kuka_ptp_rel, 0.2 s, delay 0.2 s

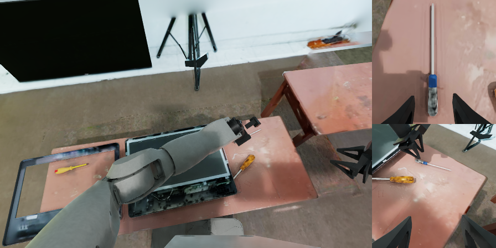R joints -29 -96 82 101 -61 22 23, 374 -486 253, 56 58 -59, 72 -69 0, 55. L joints 37 6 -75 -59 31 40 10, 543 -215 60, 22 -45 -87, -89 -45 1, 42. Torso joints -363. Base. Camera 162 62 898, 47 0 -88, 0 -100 0

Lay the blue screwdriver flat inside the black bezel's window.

R: GRIP(55.4)
L: PTP_REL {A1 0.00, A2 -0.35, A3 -0.01, A4 1.20, A5 -0.16, A6 -0.94, A7 0.36}
L: GRIP(42.1)
